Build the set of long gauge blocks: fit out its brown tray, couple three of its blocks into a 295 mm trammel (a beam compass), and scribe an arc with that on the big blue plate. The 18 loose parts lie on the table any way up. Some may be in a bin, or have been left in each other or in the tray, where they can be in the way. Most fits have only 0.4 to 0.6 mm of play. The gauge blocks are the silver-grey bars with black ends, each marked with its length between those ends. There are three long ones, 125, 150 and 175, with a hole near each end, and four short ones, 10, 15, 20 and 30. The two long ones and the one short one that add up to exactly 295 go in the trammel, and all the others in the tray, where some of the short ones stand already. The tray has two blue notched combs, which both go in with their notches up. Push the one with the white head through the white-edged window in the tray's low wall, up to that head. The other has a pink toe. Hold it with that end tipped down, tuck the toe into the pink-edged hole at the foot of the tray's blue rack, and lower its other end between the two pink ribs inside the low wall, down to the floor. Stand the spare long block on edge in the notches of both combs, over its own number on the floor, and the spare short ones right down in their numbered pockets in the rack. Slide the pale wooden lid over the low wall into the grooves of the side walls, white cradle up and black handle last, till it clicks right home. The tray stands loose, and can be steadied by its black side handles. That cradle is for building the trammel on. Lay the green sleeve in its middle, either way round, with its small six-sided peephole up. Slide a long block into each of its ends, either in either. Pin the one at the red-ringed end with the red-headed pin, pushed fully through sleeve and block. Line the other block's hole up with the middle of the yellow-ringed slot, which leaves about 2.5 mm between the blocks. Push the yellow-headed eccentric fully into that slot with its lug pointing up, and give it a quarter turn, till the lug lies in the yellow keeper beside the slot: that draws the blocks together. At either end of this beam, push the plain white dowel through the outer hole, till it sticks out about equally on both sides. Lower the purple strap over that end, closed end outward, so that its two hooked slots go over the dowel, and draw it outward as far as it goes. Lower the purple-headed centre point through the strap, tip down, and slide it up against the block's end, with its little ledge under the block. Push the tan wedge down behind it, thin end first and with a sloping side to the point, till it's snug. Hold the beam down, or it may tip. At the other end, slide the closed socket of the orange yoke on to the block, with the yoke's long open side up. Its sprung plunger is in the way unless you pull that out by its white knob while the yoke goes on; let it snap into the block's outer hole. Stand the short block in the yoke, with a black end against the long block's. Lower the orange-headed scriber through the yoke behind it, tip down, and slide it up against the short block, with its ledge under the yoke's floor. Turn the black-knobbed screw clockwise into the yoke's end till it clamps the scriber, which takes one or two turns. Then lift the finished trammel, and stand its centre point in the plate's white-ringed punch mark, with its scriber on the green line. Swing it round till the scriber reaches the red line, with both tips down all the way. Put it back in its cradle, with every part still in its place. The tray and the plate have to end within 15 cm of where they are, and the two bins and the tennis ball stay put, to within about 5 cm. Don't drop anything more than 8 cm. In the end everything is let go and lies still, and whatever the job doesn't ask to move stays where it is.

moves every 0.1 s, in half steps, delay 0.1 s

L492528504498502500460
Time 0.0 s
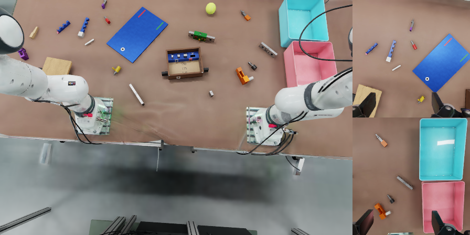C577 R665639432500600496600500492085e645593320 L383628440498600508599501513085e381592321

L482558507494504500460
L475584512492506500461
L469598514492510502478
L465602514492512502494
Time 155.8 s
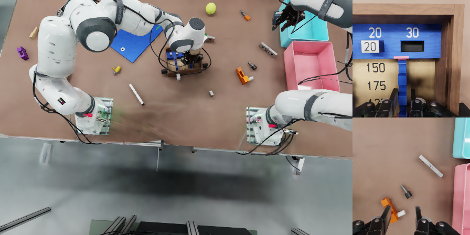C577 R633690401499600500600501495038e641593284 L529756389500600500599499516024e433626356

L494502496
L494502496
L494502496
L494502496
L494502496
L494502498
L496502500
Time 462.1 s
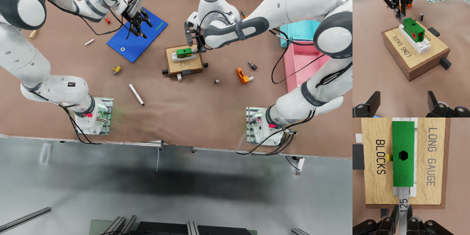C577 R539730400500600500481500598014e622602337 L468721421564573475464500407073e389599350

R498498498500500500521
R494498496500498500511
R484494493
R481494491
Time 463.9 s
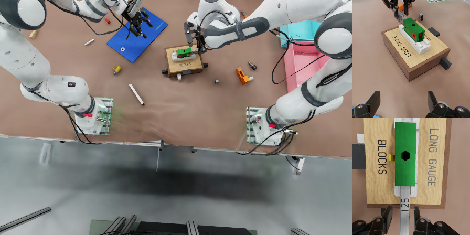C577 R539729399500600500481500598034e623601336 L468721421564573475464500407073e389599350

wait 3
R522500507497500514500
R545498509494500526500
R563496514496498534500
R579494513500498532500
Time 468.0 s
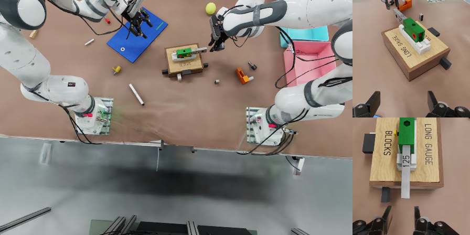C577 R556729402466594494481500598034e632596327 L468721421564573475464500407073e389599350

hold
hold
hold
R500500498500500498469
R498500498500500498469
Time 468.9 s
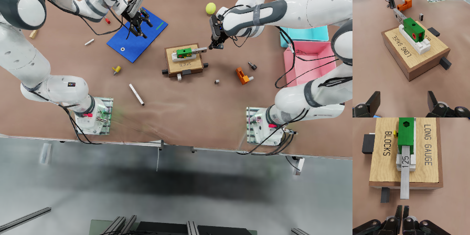C577 R555729403465594494481499598003e632596327 L468721421564573475464500407073e389599350

R484500495
R484500495
R486500497
R488502497
R488502497
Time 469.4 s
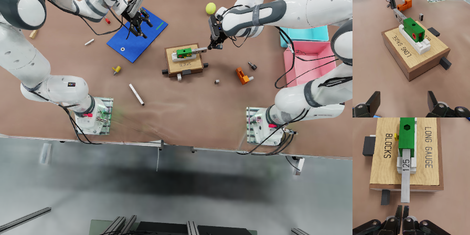C577 R554728402465593493480500598003e632596328 L468721421564573475464500407073e389599350

R488502497
R488502497
R488502499
R488502499
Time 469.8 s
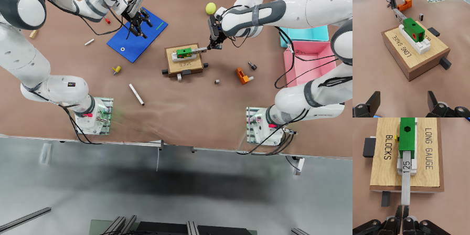C577 R553728402465593493480500598003e631596328 L468721421564573475464500407073e389599350

R488502499
R490502499
R488502499
R488502499
R488502499
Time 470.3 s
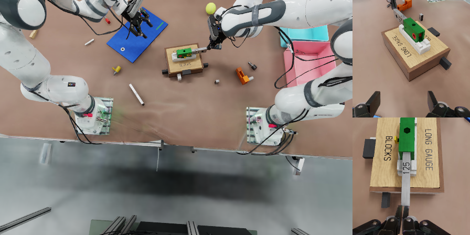C577 R553728402465593493481500598003e631596328 L468721421564573475464500407073e389599350

R490502499
R492502498
R492502498
R496502498
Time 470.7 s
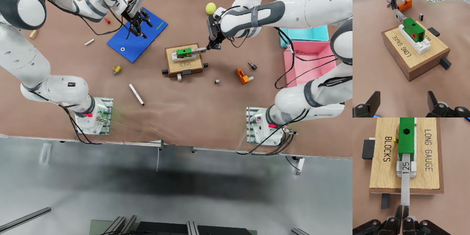C577 R552728402466594494481500598003e631596328 L468721421564573475464500407073e389599350

hold
hold
hold
R508502502
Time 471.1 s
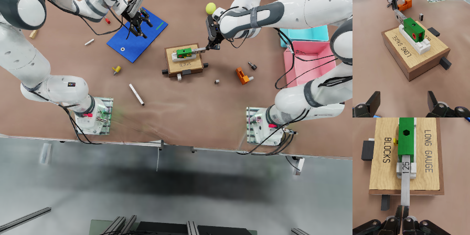C577 R551729401466594494482500598003e631596328 L468721421564573475464500407073e389599350

R514502503
R516500505
R516500505
R516500505
R514498503
R514498503
R514498503
R514498503
R512498501
R508498498
R504498496
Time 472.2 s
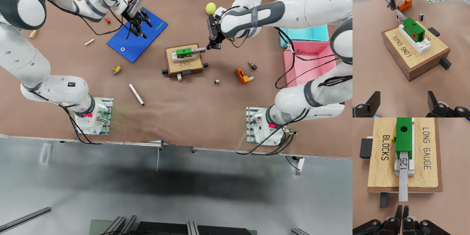C577 R553729403466594494482500598003e631596329 L468721421564573475464500407073e389599350

R502498494
R502498494
R502498494
R502498494
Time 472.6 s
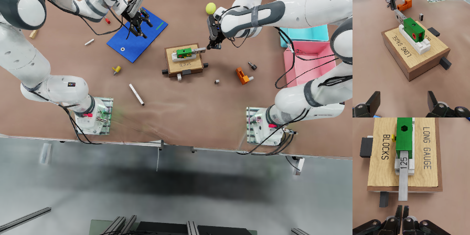C577 R553729403466594494481499598003e631596329 L468721421564573475464500407073e389599350

R502498494
R502498496
R502496496
R500496498
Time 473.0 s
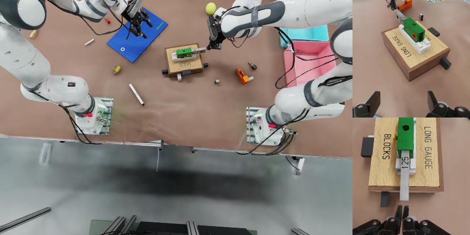C577 R553729402466594494481500598003e631596329 L468721421564573475464500407073e389599350

hold
hold
hold
hold
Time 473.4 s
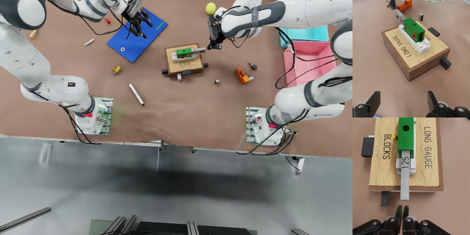C577 R553729402466594494482500598003e631596328 L468721421564573475464500407073e389599350

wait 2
R500468496
R504436494500504500497
R481424483500510498535
R458422472502516494535
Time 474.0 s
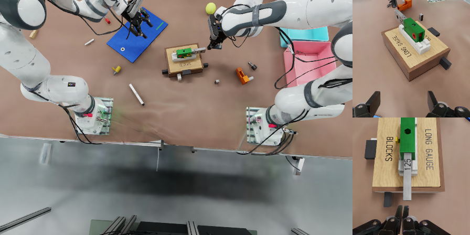C577 R553726401466594493483501598002e631595324 L468721421564573475464500407073e389599350

R450440471500518494536
R434460462500522494525
R428476460498524496513
R422486461498526494500
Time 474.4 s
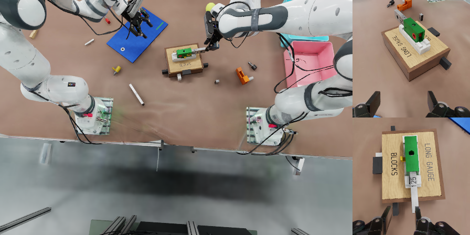C577 R546717395468595496490501600038e628593315 L468721421564573475464500407073e389599350

R441492478500522496500
R437494482502522496500
R431494482502522496500
R419496479502526496500
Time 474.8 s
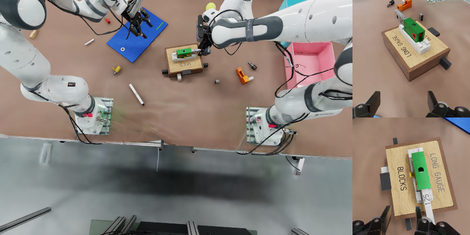C577 R537715387469595498501503600038e627593312 L468721421564573475464500407073e389599350

R425496484500520498500
R417500481498520500500
R411502481498522500500
R401504478498526502500
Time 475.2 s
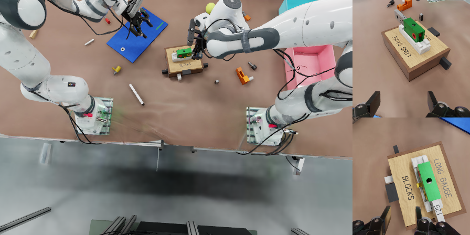C577 R529714381473596502512501599038e626593312 L468721421564573475464500407073e389599350

R411506481496520504500
R406506478496520504500
R405506480496520504500
R396504476498524502500
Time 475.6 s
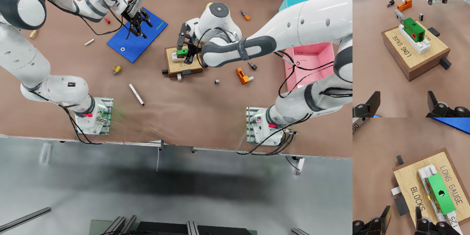C577 R519714375475597505523501597038e624594317 L468721421564573475464500407073e389599350

R411506483496520504500
R409508481496520504500
R409510481496522502500
R403510478498526500500
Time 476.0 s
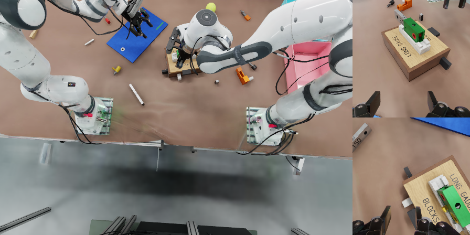C577 R508714369475597508533501595038e621596321 L468721421564573475464500407073e389599350

R415510483496520500500
R413512481496522500500
R411512483498522500500
R403514480500526500500
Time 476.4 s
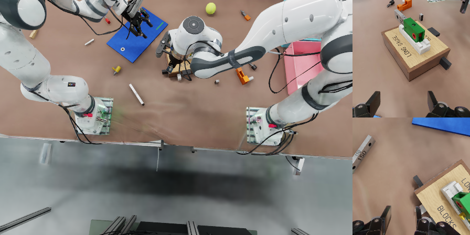C577 R498713363476597509542502591038e616599325 L468721421564573475464500407073e389599350

R415516485500520500500
R411518483500522500500
R409520485500524498500
R401522482500528498500
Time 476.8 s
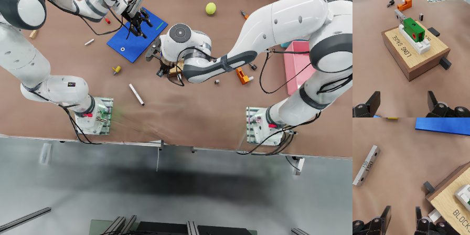C577 R488713356478597511552502586038e610602327 L468721421564573475464500407073e389599350

R415522491500522500500
R411532489502522500500
R411542491502524500500
R407546488504526500500
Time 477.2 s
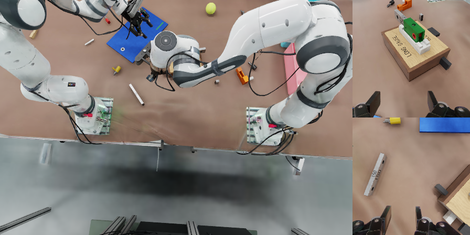C577 R479713350480597513560502580038e602606328 L468721421564573475464500407073e389599350

R401558482504526500500
R399566482504526500500
R403572486504524500500
R405582492504524500500
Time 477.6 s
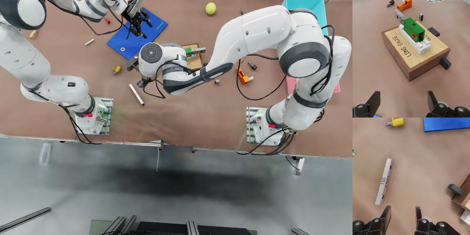C577 R469717343482597515569502573038e593613328 L468721421564573475464500407073e389599350

R410590497506524502500
R416594501506522502500
R432580508506518502500
R443574511506516502500
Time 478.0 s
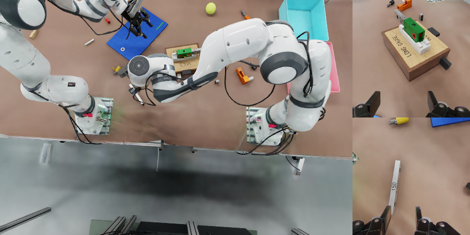C577 R459726338483597516575502566038e583622326 L468721421564573475464500407073e389599350

R449566515508514502500
R455562519508514502500
R459558516508512502500
R463556518508510502500
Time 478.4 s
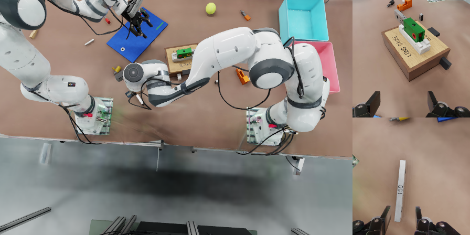C577 R454733336484597517578502562038e577629325 L468721421564573475464500407073e389599350

R467552520508510500500
R469548522508508500500
R471546522508508502500
R471546522508508502500
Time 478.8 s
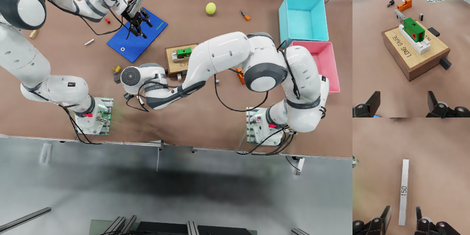C577 R452736335485597517579502561038e575632324 L468721421564573475464500407073e389599350

R473546522508508502500
R475544522508508502500
R479538523508506502500
R481534525508506502500
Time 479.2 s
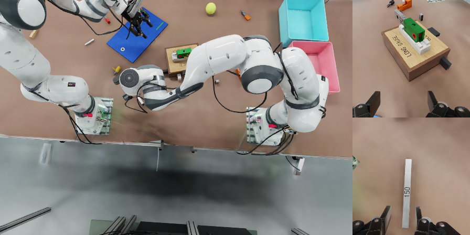C577 R450738334485597517580502560038e573635324 L468721421564573475464500407073e389599350

R486532527508506500500
R486530529508506500500
R486530527508506502500
R485530523508504502500
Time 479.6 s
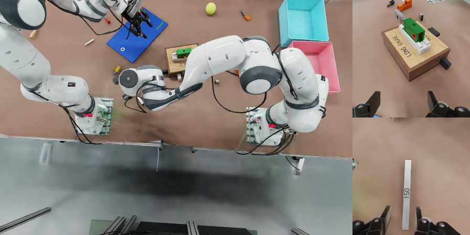C577 R450739335485597519581501559038e572636324 L468721421564573475464500407073e389599350

R489524515
R492514506
R494502500
R498492500
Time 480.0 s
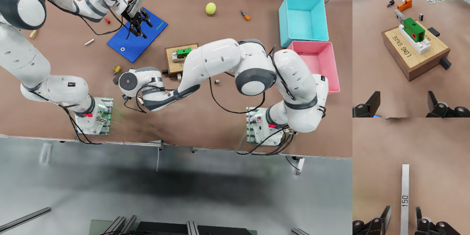C577 R448743337485597521582500557038e570640324 L468721421564573475464500407073e389599350

R502490500
R504492500
R508496500
R508496500
